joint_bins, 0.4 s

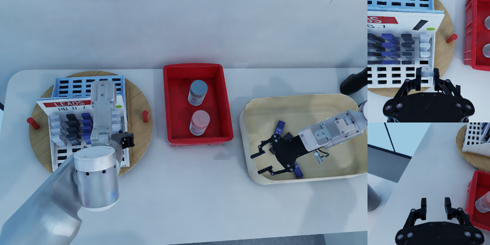R joints 97 33 -118 -62 71 -18 72, 460 -47 191, -26 79 -55, 93 36 8, 31. L joints -81 60 78 -102 -134 40 61, 529 287 185, 55 1 -83, 7 -100 3, 19. Camera 300 203 868, 35 -10 -93, -3 -99 10

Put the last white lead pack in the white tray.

132 129 121 127 133 124 128 111 127 119 130 141 125 133 131 25
